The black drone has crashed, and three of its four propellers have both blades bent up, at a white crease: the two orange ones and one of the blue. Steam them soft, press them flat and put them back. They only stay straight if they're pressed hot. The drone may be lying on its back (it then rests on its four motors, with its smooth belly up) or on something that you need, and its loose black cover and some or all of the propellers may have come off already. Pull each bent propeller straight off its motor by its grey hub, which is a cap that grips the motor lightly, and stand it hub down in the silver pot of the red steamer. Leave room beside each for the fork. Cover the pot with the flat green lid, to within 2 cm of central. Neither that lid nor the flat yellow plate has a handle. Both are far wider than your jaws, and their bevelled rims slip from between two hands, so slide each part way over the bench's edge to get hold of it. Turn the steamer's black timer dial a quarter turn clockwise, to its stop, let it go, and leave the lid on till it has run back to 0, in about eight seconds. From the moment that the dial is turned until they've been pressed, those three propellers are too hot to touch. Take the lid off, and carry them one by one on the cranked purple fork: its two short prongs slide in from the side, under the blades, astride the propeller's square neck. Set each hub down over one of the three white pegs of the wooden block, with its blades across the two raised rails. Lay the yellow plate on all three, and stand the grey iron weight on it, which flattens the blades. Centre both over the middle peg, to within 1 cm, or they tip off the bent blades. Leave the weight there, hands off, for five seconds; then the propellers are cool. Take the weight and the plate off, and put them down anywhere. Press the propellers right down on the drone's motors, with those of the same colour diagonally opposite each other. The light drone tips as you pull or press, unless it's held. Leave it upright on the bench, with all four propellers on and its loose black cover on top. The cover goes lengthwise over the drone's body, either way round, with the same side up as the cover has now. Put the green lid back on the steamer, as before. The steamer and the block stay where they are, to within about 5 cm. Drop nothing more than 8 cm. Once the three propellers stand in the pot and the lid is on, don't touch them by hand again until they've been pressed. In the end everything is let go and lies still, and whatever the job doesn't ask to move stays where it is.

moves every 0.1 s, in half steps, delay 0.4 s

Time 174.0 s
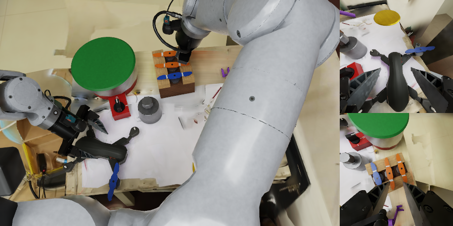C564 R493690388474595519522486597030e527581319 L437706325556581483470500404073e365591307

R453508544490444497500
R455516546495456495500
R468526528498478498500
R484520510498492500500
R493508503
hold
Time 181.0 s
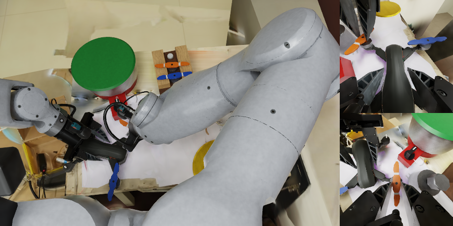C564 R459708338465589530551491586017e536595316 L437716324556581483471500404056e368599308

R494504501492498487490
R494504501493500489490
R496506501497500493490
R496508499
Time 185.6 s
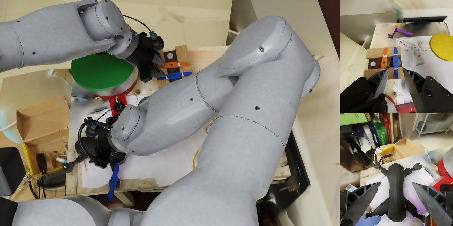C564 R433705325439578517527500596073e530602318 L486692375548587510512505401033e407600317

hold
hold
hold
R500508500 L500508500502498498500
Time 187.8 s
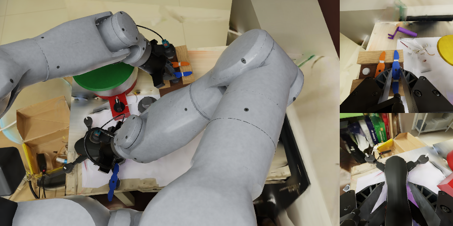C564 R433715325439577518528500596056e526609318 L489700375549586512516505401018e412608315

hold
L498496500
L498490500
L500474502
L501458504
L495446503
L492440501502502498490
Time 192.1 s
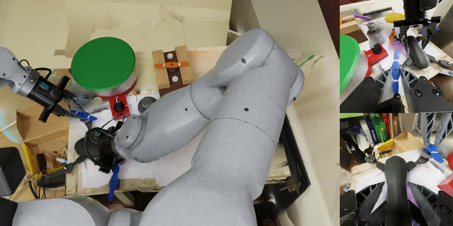C564 R433715325439577518528500596056e527609318 L422707348564574480465505406018e366606306

L505506495
L505506495501500504490
L505506495505500511490
L503502496506500517490
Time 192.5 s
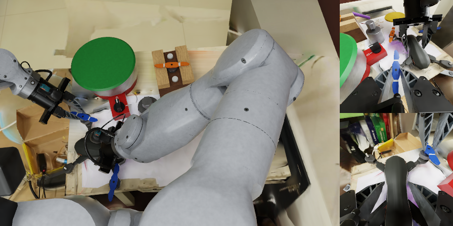C564 R433715325439577518528500596056e527609318 L422708348564574481465506406018e365606306

L503502494506500517490
L503504496506502517490
L501504496506502515490
L501506496504502513490
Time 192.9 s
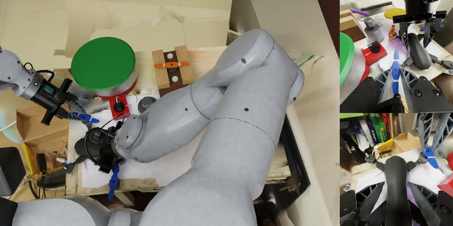C564 R433715325439577518528500596056e527609318 L423709348559579483466506406018e365604306

L499510496503500508490
L498514498
L498510498
L498508498
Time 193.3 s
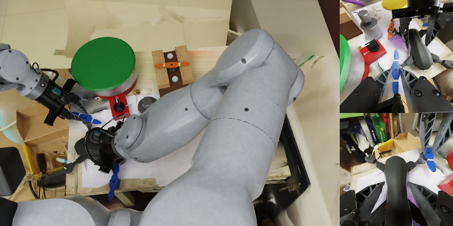C564 R433715325439577518528500596056e527609318 L423709348550585486465506407018e366600307

L497508495
L497508495
L496508497
L496508497
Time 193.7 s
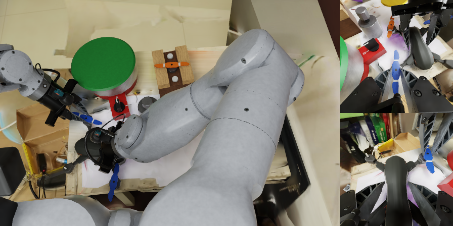C564 R433715325439577518528500596056e527609318 L423710348549586487464506407018e366599307

L497508495
L497508495
L498506498
L498504498
L498500500500500502514
L500496500500500502508
L500492500500500502520
L500492498500500500513
L498470498500500500508
L498450498
L520434513500496498500
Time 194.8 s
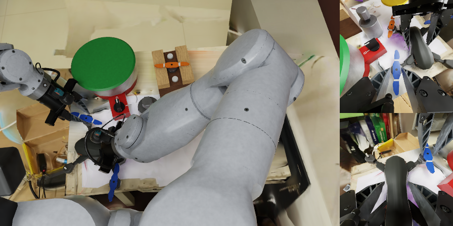C564 R433715325439577518528500596056e527609318 L423709348548587487465506407031e365598307

L541432526502492498500
L575438543505488497500
L599446555507484495500
L610460562507482495500
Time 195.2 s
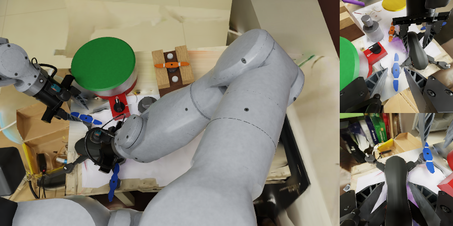C564 R433715325439577518528500596056e527609318 L424701348549586487466505406039e365594307

L608470564507482497500
L611484560507482497500
L613492559507480497500
L613502561505480497495e577542523
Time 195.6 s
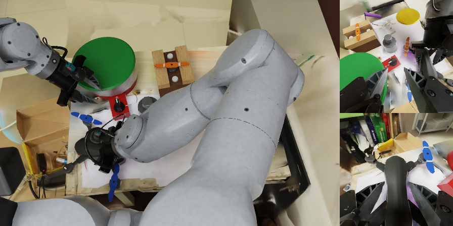C564 R433715325439577518528500596056e527609318 L441690359552585497478510403039e371591310

L613508561507480495495e586550518
L613520559507480495495
L611530556505480497500
L585530540502486498500
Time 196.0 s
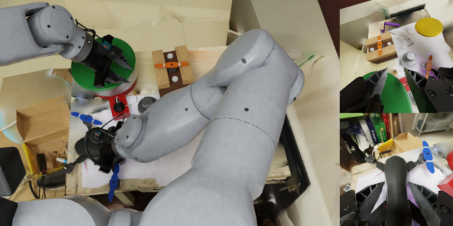C564 R433715325439577518528500596056e527609318 L463687372553585508493514401037e386595315

L559524525502492498500
L524514514
L510506501
hold
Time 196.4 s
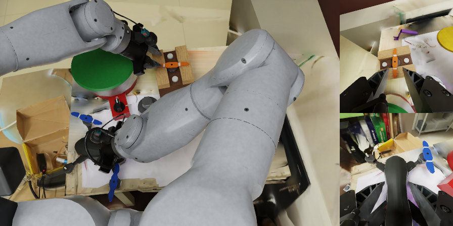C564 R433715325439577518528500596056e527609318 L483691384553583519506518402033e403604316

hold
L500512498
L500520498
L498530498
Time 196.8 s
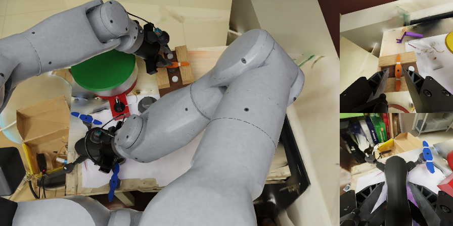C564 R433715325439577518528500596056e527609318 L486693385553582520508519402033e410608315

L498534498
L498528498
L501522496
L498512498500502500474
L498506498500502500474
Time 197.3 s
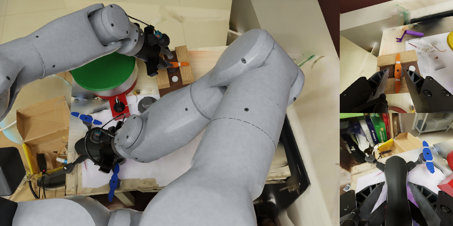C564 R433715325439577518528500596056e527609318 L486697386553582521508519402033e412610315

L498504500500502502486
L498504500500500502490
L498504500500500500490
L498504498500500500490
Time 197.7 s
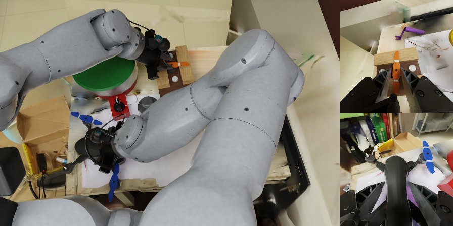C564 R433715325439577518528500596056e527609318 L486699385554582520508519402018e413612314

L498504498
hold
hold
hold
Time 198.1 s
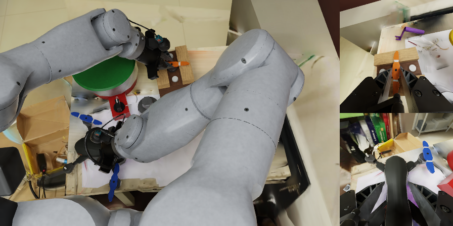C564 R433715325439577518528500596056e527609318 L487699385554582520507519402018e414612314

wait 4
L498496498
L498490498
L498472500
L500458502
L497446495
L492440489
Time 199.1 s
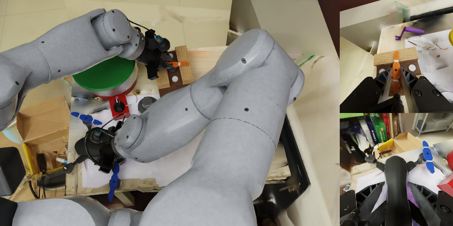C564 R433715325439577518528500596056e527609318 L486699385553582520507519402018e412611314

L465448463
L441460443
L410478439501500496490
L395488445501500492490
